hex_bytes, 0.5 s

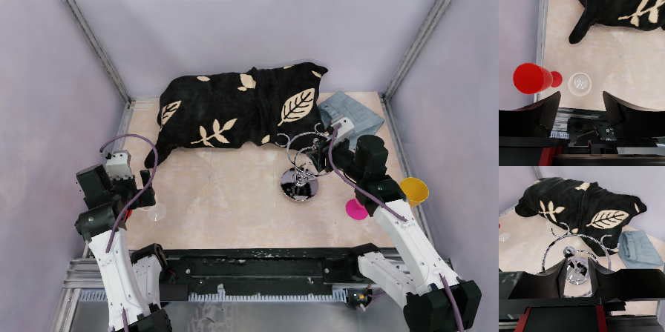R 171 698 455, -55 29 78, 82 1 58, 43. L -360 750 346, -7 67 74, 100 0 9, 89. Camera 959, -3 87 50, 100 3 0

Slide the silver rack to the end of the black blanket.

7BE7C567884877E81A4C9800800800800800800000
